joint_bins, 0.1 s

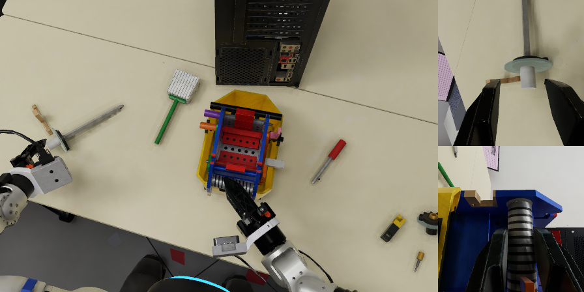R joints -48 -66 77 -37 -28 23 -21, 272 14 168, 60 80 2, -2 -1 100, 21. L joints -33 107 -84 3 -39 -23 12, 252 377 77, 81 8 -58, -49 -46 -74, 40. Camera 81 -28 942, 31 10 -95, 30 -96 0

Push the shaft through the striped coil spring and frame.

128 128 128 128 128 128 128 0 131 123 126 140 129 116 129 124
